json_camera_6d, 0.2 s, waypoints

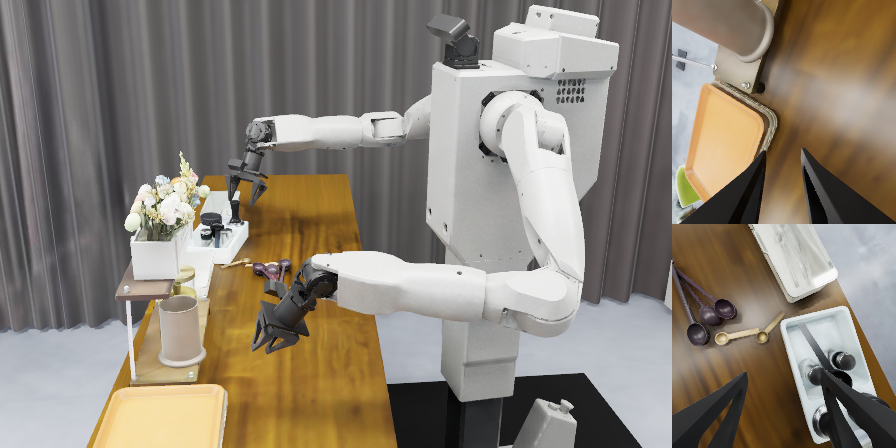R -285 -72 2297, -25 96 -9, -92 -21 34, 70. L -153 253 1572, -57 72 39, 77 31 56, 34. Base. Camera 902, 0 -94 -34
{"right": {"position": [-0.285, -0.072, 2.297], "rotation": [-0.311, -0.172, -0.935, -0.916, -0.209, 0.343], "gripper": 0.070}, "left": {"position": [-0.153, 0.253, 1.572], "rotation": [-0.280, -0.618, 0.734, 0.772, 0.309, 0.555], "gripper": 0.034}, "base": [0.000, 0.000, 0.000]}

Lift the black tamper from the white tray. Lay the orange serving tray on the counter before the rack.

{"right": {"position": [-0.292, -0.083, 2.314], "rotation": [-0.281, -0.087, -0.956, -0.938, -0.185, 0.293], "gripper": 0.066}, "left": {"position": [-0.166, 0.264, 1.551], "rotation": [-0.236, -0.562, 0.793, 0.826, 0.314, 0.468], "gripper": 0.028}, "base": [0.000, 0.000, 0.000]}
